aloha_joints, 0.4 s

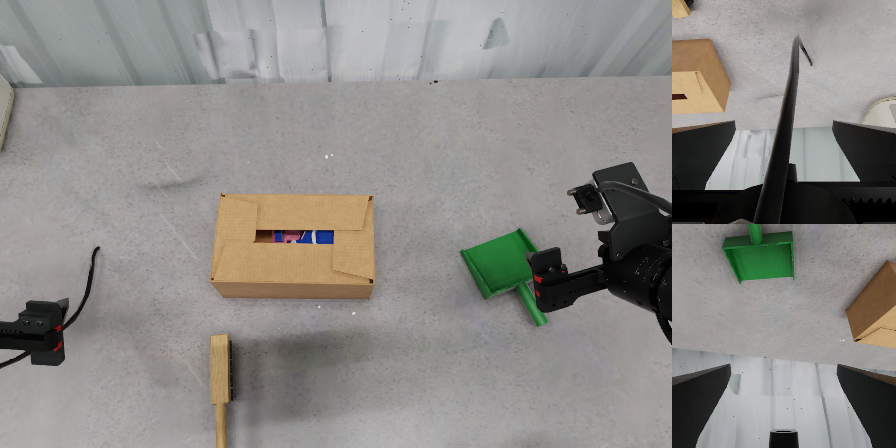R joints -21 63 51 -45 -17 -25, 281 -309 250, 57 10 -82, -16 99 1, 91. L joints 16 63 51 -43 15 22, 291 289 250, 57 -10 -82, 18 98 0, 92. Camera 139 -20 740, 38 -6 -92, -12 -99 1
[0.279, 1.098, 0.889, -0.744, 0.270, 0.380, 0.99, -0.365, 1.105, 0.893, -0.780, -0.305, -0.440, 0.99]

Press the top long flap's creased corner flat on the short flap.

done
